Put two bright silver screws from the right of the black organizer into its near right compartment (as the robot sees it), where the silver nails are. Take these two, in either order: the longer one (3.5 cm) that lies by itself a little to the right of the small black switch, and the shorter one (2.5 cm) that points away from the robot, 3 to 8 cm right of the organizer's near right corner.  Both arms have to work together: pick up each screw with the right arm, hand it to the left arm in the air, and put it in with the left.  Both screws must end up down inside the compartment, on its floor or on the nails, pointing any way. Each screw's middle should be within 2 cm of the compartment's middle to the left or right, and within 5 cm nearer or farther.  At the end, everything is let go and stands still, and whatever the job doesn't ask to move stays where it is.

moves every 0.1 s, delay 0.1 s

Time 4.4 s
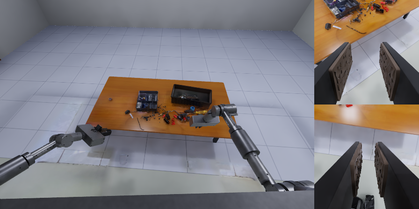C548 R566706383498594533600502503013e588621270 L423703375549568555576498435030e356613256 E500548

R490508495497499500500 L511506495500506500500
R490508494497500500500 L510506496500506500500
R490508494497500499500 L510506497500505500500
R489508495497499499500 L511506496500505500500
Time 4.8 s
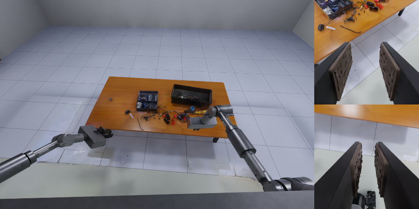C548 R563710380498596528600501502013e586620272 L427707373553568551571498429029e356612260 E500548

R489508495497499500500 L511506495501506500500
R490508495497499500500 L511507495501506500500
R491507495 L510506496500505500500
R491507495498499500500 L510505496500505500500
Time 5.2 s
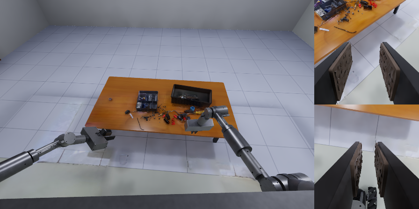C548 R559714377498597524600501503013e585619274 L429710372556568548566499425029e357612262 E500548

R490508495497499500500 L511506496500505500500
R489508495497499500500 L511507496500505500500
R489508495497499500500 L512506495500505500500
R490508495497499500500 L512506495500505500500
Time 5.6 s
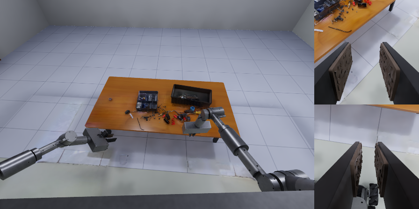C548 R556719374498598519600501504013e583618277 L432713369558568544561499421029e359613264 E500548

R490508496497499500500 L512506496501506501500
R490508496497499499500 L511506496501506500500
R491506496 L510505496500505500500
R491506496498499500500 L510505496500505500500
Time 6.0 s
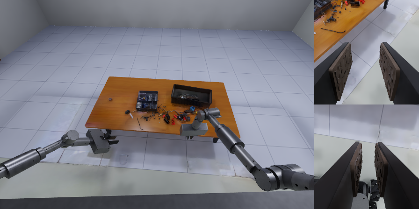C548 R553722372498599515600501504013e582617280 L435717367561569540555499417029e362614266 E500548

R490508495497499500500 L511506496500506500500
R490508496497499500500 L512507495500505500500
R490508495497499500500 L512506496501505500500
R490508495497499500500 L511506495500506500500
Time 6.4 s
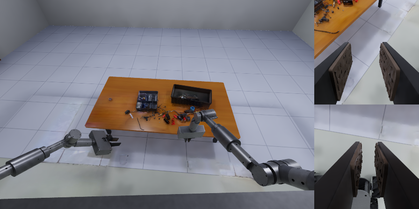C548 R549727368498600509600502505013e580615283 L439720365563569535549499413029e365615268 E500548

R490508496498499499500 L511506496500506500500
R490507496498500499500 L512505496501505500500
R491507496497499500500 L511505496501505500500
R491507496 L510505496500505500500
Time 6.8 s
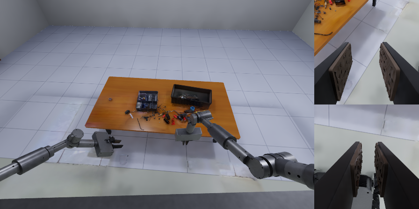C548 R546731366499600505600501505013e578612288 L442724363566569531543499410029e369616271 E500548

R491507497498499500500 L511506497500505500500
R490508495497499499500 L511506496501506500500
R490507497497499499500 L511505496501506500500
R491507496497499500500 L511506496500506500500
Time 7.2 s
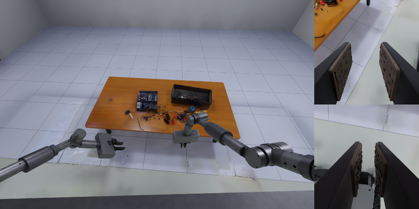C548 R542735363499600500600501506013e576607296 L445727361567569526537499407029e373617274 E500548

R491507497497499500500 L511506496500506500500
R490507497 L512505497501505500500
R492504501498499499500 L511505497501505500500
R491508497497499500500 L509507496500505501500
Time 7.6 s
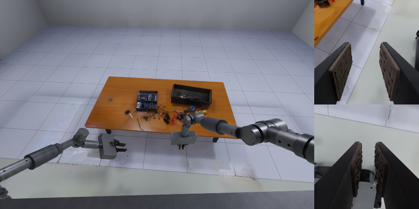C548 R540738362499600497600501507013e574600306 L450728360569569522531499405029e376618276 E500548

R491510495497499500500e496519497 L509508495500506501500
R491510495497499499500e495519496 L509508495501506500500
R491510495 L509508496501506500500
R491510495498499500500 L509508495501506501500
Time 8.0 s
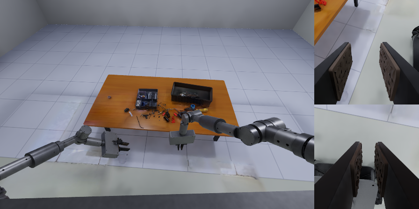C548 R535742359500600492600501510013e571606308 L452732356570569518526499404029e375624273 E500548

R490509496496499500500e496519499 L510507495500506500500e495518501
R490510496497499499500e496523497 L510509495500506500500
R492509495498499499500 L509508496501505501500
R491509495497499500500 L509507496501505500500
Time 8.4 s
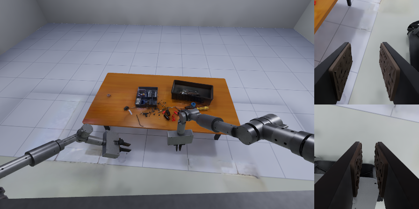C548 R531734357501599488600501510013e569600309 L456723355571569513519499402029e374619275 E500548

R491509495497499500500 L509507495501506500500
R491510496497499500500 L509508495501506501500
R492510496497499499500 L509508495500505500500
R491510495498499499500e495520498 L509509495500506500500
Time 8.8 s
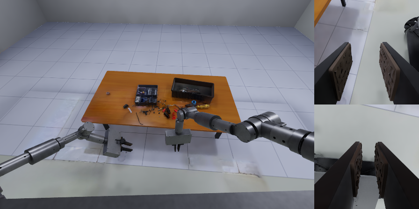C548 R530732354502598482599500510013e569599309 L461720352572569508512499401029e374619275 E500548

R490510495498499500500e495520497 L509508495501506500500
R491510494497499500500 L510507495501506500500
R492509495497499499500 L508508495500505501500
R492509496498499499500 L508508495501505501500
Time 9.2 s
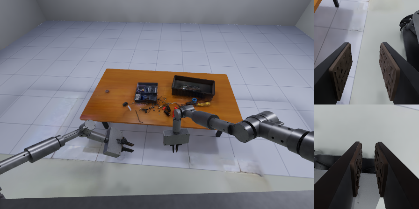C549 R528731349502598478599500510013e569601307 L465719348572569503506498400029e375621275 E500548

R491510496498499500500 L509508495501506500500
R491510495497499500500 L509508495501506500500
R491510495497499500500 L509508496501506500500
R491510495497499500500e494521498 L509508495500506500500
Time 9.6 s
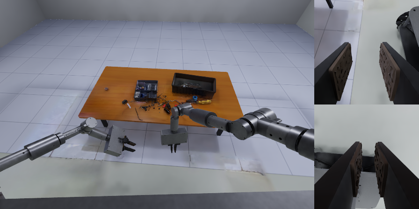C549 R521726348503597474599500511013e562598309 L464713348572569498498499400029e370619278 E500548

R491510495497499499500e494522497 L509508495500505501500
R491510495497499499500 L509508495501505501500
R491509496 L508508495501506500500
R493508496498499500500 L508507496501505500500
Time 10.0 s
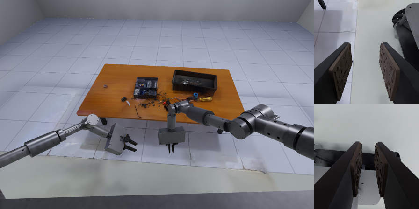C548 R524715345503595470599500512013e566590309 L472701345572570494492499400029e375611278 E500548

R493506497e498520498 L508505496501504500500e500518502
R493507497498499499500e499523496 L507506496501504500500
R495507495 L506505496500504500500
R495506498499499500500 L505505497500504500500
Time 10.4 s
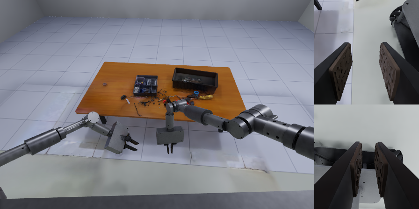C548 R516714347504594466599500512013e559591313 L469699348571570490487499401029e369613285 E500548

R495504499498499500500 L505503497501503501500
R495505498 L505504497501503501500
R496504499e495508495 L504504497501503500500e504505503
R496502499499499499500e497513495 L504502498501503500500
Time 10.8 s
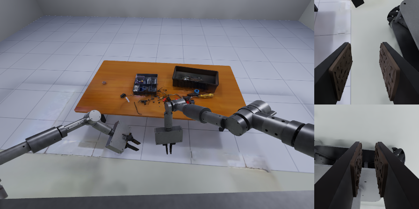C548 R512713348504593465599500513013e556591316 L468699349570570489485499401029e368614286 E500548

R496503499 L504502498
R497504499 L504504498500503500500
R497502499499499500500 L504502498
R496503499e500514497 L504501498501502500500
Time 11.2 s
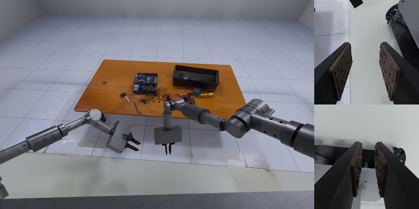C548 R512711344505593463599500513013e556591312 L470696347570570486482499402029e369613286 E500548

R496504499 L503503498501503500500
R497503499499499499500 L504502498
R497502499 L504502498501502500500
R496504499 L503504498501503500500
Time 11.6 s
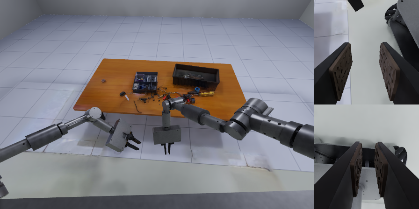C548 R512709345505592462599500513013e557592313 L473694347570570485480499402029e369612287 E500548

R496503499499500500500 L503502498
R497502499 L503501498e501505502
R499502500 L502502498
Re498495500
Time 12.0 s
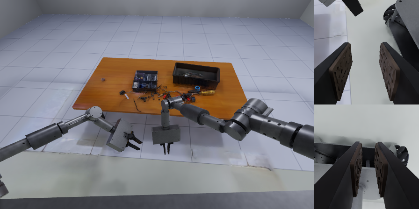C548 R511709342505592461599500513013e557594311 L474693345570570484478499402029e370614286 E500548

Re498494500
R498499501
hold
hold
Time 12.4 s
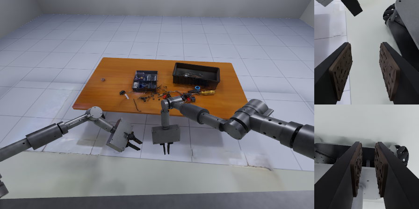C548 R511708342505592461599500513013e557593312 L474693344570570484478499402029e370614286 E500548

hold
hold
hold
hold
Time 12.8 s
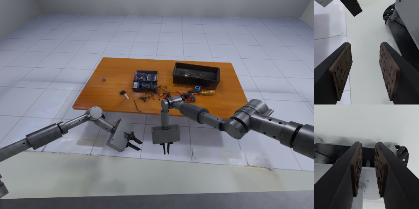C548 R511708342505592461599500513013e556593312 L474693344570570484478500402029e370614286 E500548

B505500500
B510500500
B515499500
B518499500
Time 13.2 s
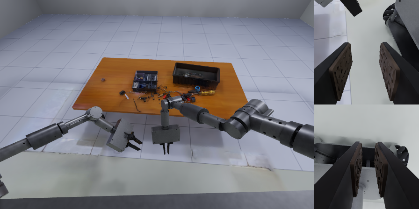C548 R514710342505592461599500512013e560594311 L478695345570570483477500403029e372615288 E500548

B519499500
B519499500
B519499500
B519499500
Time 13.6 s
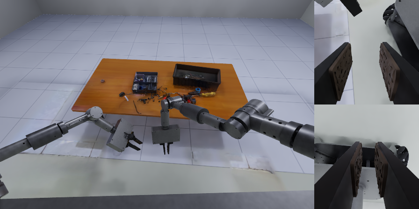C548 R514705347505592461599500512013e559590316 L477690350570570483477500403029e372611292 E500548

B519499500
B518499500
B518499500
B518499500
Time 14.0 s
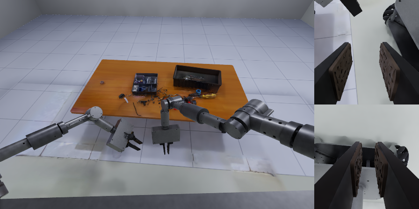C548 R511707343504592461599500511013e557591312 L475691346570570483476500403029e370612290 E500548

B519499500
B519499500
B519499500
B519499500
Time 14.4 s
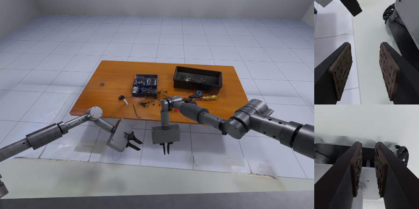C548 R506708339505592461599500512013e552592307 L470693341570570483477500403029e364613284 E500548

B518498500
B518498500
B518498500
B519499500
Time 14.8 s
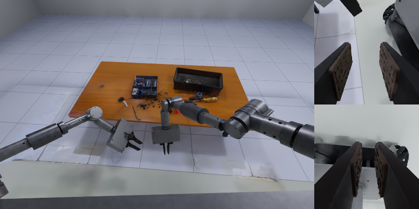C549 R513708342505592461599500512013e559592311 L477693344570570483477500403029e372613287 E500548

B519499500
B519499500
B519499500
B518499500
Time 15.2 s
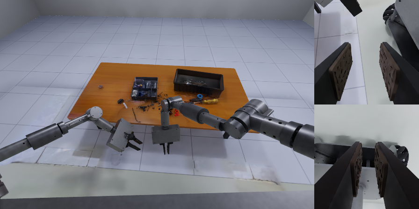C549 R510708340505592461599500512013e556592309 L474692343570570483477500403029e369613285 E500548

B518499500
B518499500
B519499500
B519499500
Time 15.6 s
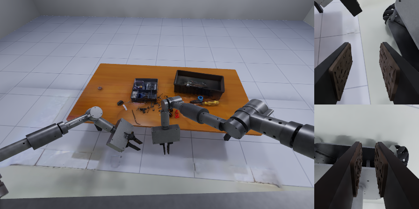C548 R511707344505592461599500512013e557591313 L475692346570570483477500403029e370612289 E500548

B519499500
B519499500
B518498500
B518498500
